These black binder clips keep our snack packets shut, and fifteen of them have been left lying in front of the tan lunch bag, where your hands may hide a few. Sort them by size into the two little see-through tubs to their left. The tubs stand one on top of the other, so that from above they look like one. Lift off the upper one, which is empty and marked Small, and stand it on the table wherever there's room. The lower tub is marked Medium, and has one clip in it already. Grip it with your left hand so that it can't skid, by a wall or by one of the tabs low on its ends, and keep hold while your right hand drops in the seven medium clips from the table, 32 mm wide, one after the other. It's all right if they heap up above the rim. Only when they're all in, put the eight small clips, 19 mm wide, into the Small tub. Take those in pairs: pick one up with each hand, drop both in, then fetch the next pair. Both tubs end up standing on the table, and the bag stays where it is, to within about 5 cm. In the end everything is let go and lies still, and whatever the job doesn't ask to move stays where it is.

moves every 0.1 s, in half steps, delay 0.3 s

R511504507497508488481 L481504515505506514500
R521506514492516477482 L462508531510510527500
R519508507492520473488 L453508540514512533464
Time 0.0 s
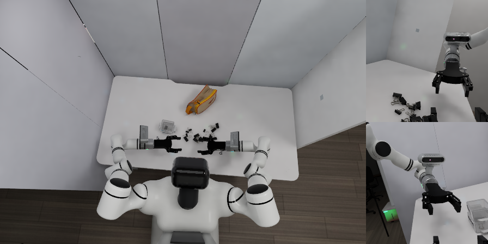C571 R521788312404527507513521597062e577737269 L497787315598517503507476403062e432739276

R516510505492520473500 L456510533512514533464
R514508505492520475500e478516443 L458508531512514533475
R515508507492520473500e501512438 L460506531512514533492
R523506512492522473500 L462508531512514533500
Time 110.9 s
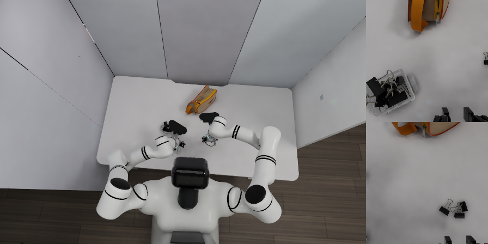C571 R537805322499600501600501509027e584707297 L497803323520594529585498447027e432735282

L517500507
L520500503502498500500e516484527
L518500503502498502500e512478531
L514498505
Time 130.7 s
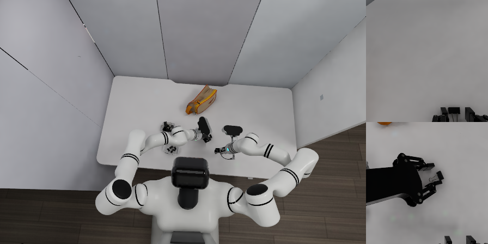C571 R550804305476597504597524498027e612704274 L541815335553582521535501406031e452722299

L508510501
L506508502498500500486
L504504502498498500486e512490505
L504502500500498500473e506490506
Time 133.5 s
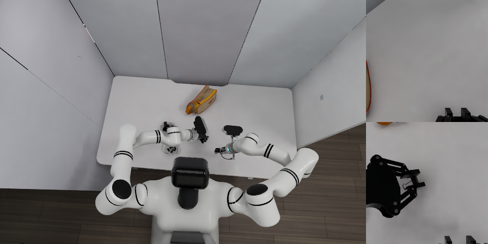C571 R550804305476597504597524498027e612704274 L535805332554582521535500406018e442716304

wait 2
R477498514508486501500 L484500497498498500490
R452498530516474503500 L467500492496496500490
R438496535520466505483 L451502494494492500490
R440498532520466505483 L443502494494490500490
R446498530520468505489 L439502492492488501490
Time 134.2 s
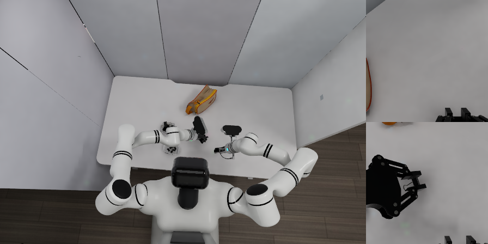C571 R548804307476597506597524505027e611705275 L533805331554582520536499407018e440716304

R446496530518466505500 L439502492492488501490
R450498528518466505500 L441502494492488501490
R450496528520468505500e480520507 L441502494492488501490e450508476
R452498526518468503500e480520507 L441500492492488501490e450508472
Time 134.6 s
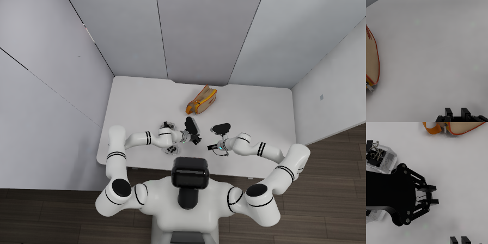C571 R537803314470595514592524531010e607707279 L523805329553583519542494410018e431716302

R452498526518468505500 L441504486490486501490
R450498526518466505500 L441504488490486501490
R452498524518466505500 L443502490490488499490
R450496526518468505500 L443500490490488499490
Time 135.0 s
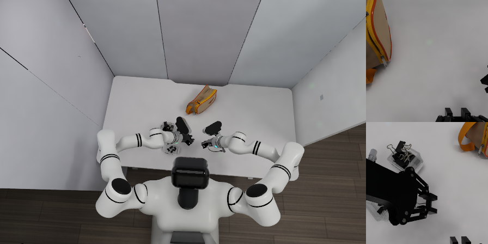C571 R528803320464591519581520555010e604710282 L512805327551584519549489414018e421716298

R452496524518468505500 L443500490492486501490
R452496524518466505500 L443500490492486501490e458494469
R452496524518468505500 L443500490492488501490
R450494526518468505500e475506516 L441502488490488499490
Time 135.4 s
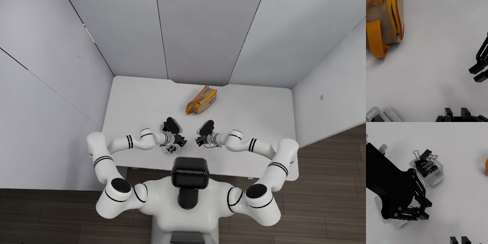C571 R519803325457588522564513576010e600710285 L501805324550585517556483419018e412714294

R450494524518468505500e473506518 L441502488490488499490
R448496524517470507500 L441502490492486501490
R448496524517468507500 L443500488492488501490
R446494526516468505500 L447500490492490499490
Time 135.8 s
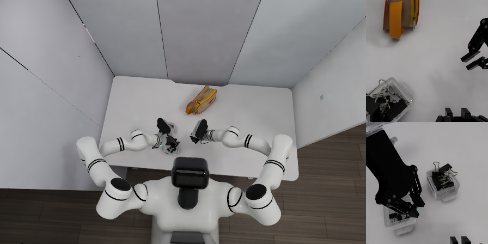C571 R511802331450584522544502590010e595710289 L490804322549585516563478425018e405712289

R444496524516470505500 L447500492492490499490e472488468
R445496520514472505500 L457502493494490500490e478496472
R453500512510476505500 L467504490494492500490
R458498507508480503500 L479502491
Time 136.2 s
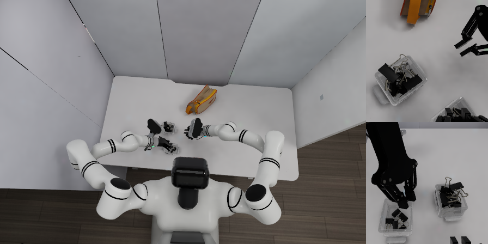C571 R501802337442579521521489597010e589711293 L480804320549586515567474431018e398708284

R474500500502490502500 L488500497
R478498502502492502500 L492502499
R480500505504490502500 L494502498498498500490
R476498504504490502500 L492502499
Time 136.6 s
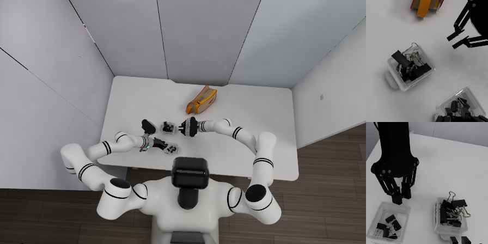C571 R494801341438576518506481598010e582715294 L474804319548586515570472434018e395706281

R480500499502492502500 L492502501
R482498499502492502500 L492502501
R484500499502494502500 L494502498
R484498501502494502500 L494502498
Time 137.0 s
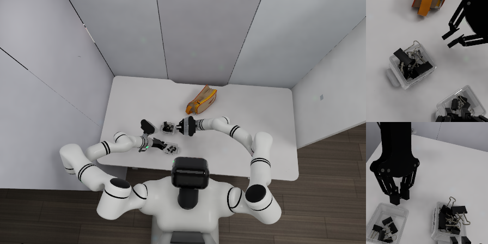C571 R491801343436575517500478597010e578717294 L473804319548586514570471435018e395706280

R486500501502494500500 L494500500
R486498499 L496500500500498500490
R490498497
R496498496
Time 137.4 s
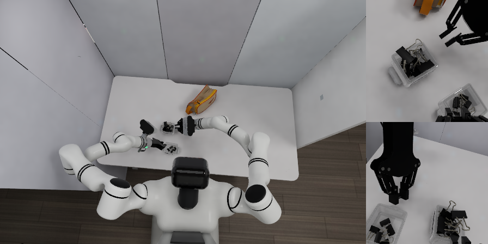C571 R489801344435574516497476597010e576718294 L472804318548587514571472435018e394705280

R496500496
R496500498
hold
R498498496
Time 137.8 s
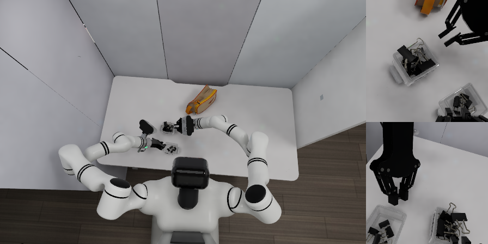C571 R488801344435574516496475597010e574718294 L472804318548587514571472436018e394705280

hold
hold
R502502502
hold
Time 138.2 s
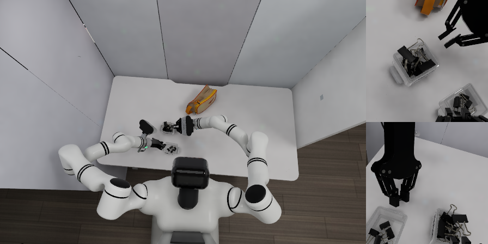C571 R487801343434574516495475597010e574718294 L472804319548587515571472436018e394705280

hold
hold
hold
R478504500
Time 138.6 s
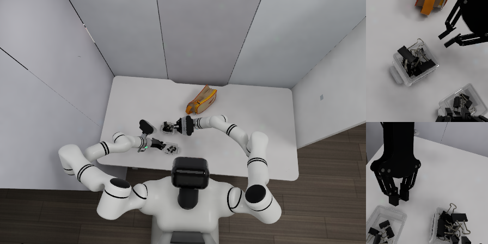C571 R488801344435574516495475597010e574718295 L472804319548587515571472436018e394705280

R460510499
R464506497
R472508498500498500500
R476512504
R476508498
R480508497
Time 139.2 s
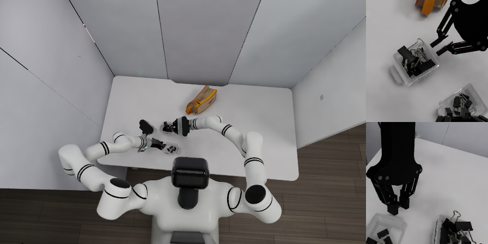C571 R482803344435574515495476597010e569718295 L472804319548587515571472436018e394705280

R484510501
R486508499
R486506497
R490506501
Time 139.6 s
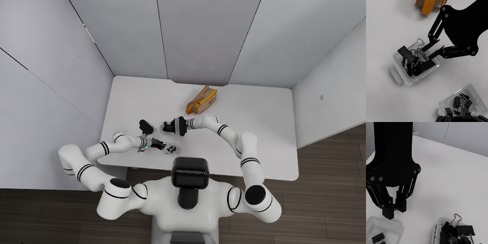C571 R479805344435575516495475597010e563719295 L472804319548587515571472436018e394705280

R490504499
R492504499
R492504501
R492504501
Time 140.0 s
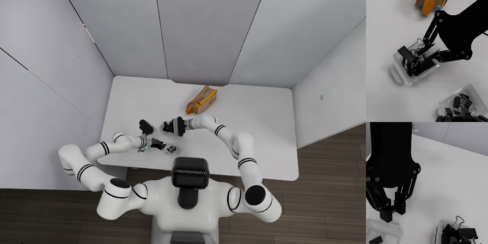C571 R477807344435575515495475597010e560720294 L472804319548587515571472436018e394705280

R492504499
R494502498
Re492494505
hold
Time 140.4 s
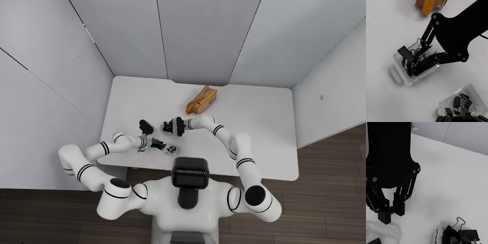C571 R476808345435575515495475597010e557720294 L472804319548587515571472436018e394705280

R500496506
R502498506
hold
hold
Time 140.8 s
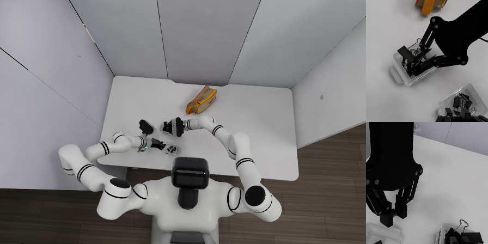C571 R475808344435574515494476597010e556720294 L472804319548587515571472436018e394705280

hold
hold
hold
hold
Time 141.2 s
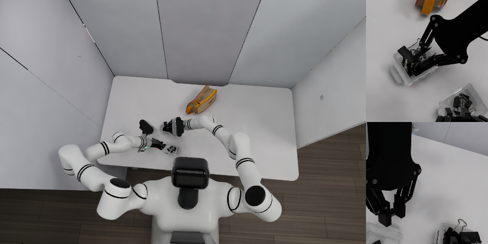C571 R475808344435574515495476597010e557720294 L472804319548587515571472436018e394705280

R502502498
R500504496498500500489
R500506494498500500489
R495504492
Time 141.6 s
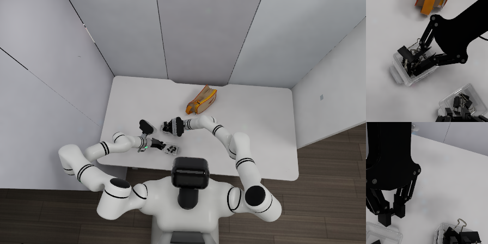C571 R475808344435574515495476597010e556720294 L472804319548587515571472436018e394705280

R495502492
R498502494
R498502496
R498498496
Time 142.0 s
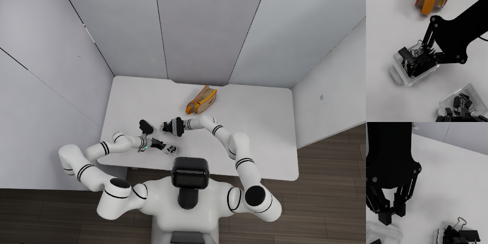C571 R476809344435574515495476597001e556720294 L472804319548587515571472436018e394705280

R494494494
R492486495
R490482497
R488476497
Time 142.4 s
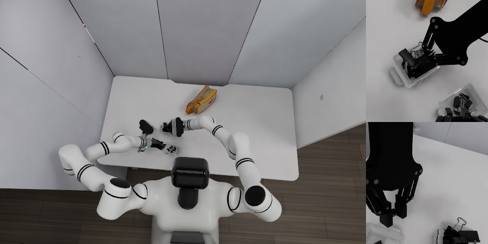C571 R475808343435574514495476597001e557720294 L472804319548587515571472436018e394705280

R488474497
R488472499
R492472501
R494470500
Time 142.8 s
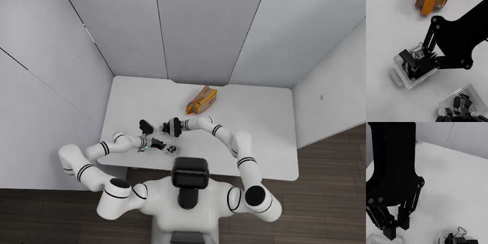C571 R472804342435574514495477597001e559718296 L472804319548587515571472436018e394705280

R496468502e511468519
R498480506e507476514
R501490508
hold
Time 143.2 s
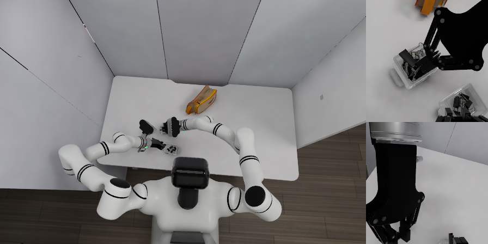C571 R470799340435575514494477597001e561714298 L472804319548587515571472436018e394705280

hold
hold
hold
R505496488
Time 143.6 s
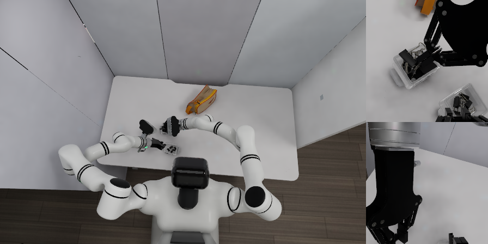C571 R470797341435575515494476597001e563711300 L472804319548587515571472436018e394705280

R510494473
R523494464494506504499
R531496460487512509499
R537504455481514509499
R537508455479516510499
R537512453477518512499
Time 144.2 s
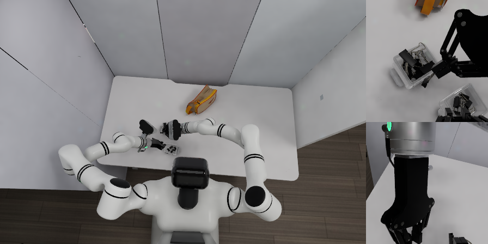C571 R472796334433573513497480598001e569710300 L472804319548587515571472436018e394705280

R537514453475518512499
R535518455477518512499
R531522456479516512499
R521526464482512507499
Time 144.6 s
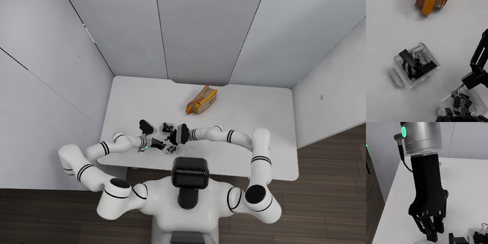C571 R479797324429570509509496600001e579713296 L472804319548587515571472436018e394705280

R512528473486510505499
R501522484494504504499e500532470
R499520488
R497510490498500500514
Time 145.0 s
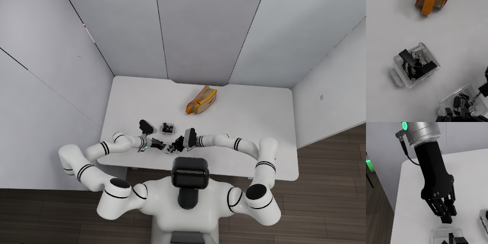C571 R484802316425566508518509598001e586720288 L472804319548587515571472436018e394705280

R498502494498500500512
R498500500500500500509
hold
hold
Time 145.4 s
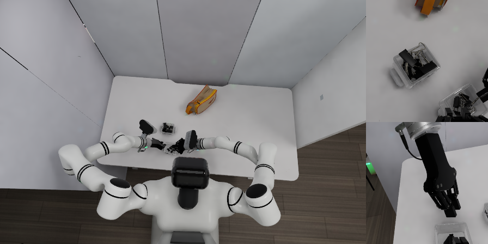C571 R484805314425565507520512597007e586724284 L472804319548587515571472436018e394705280

hold
hold
hold
R520478503500508494514
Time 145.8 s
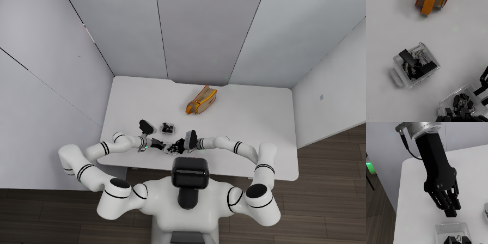C571 R484805314425565507520512597012e586723284 L472804319548587515571472436018e394705280

R542458505497514488514
R545458519505510490509e526406556
R552464528507512487500e524424532 L526502498497504508490
R561466512503514484500 L552504494495508516490
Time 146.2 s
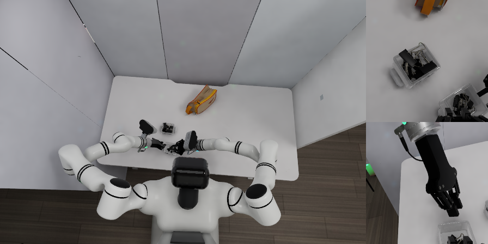C571 R486803312427568508524515596020e588719287 L472804319548587515571472436018e395705280

R563472511505514482500e557512452 L566500495499512516490
R575480513503520480500 L548506496499510512490
R579480506499522480500 L534514496497508510490
R563482505499516484500 L522512498499506508490
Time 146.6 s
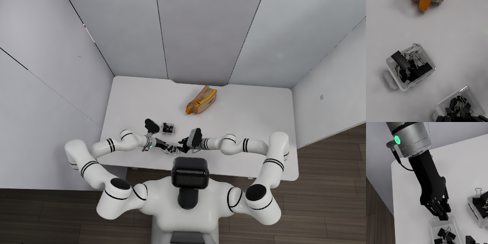C571 R495794315433573515535513593025e596708290 L477805318542590512572475436018e399707286

R559482506497514484500 L514506499500504502514
R555478506497516486500 L502504500500502500510
R549480506499514488500e517492485 L498504500500500500508
R542486503499510490500e513496487
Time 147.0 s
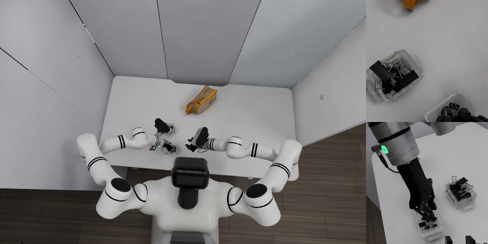C571 R507790316445580522548509587025e603709283 L483807317537593509571478433018e407710292

R528494500498506494500 L500504500
R522494500498506494500
R520492501500506496500
R518490501502504496500
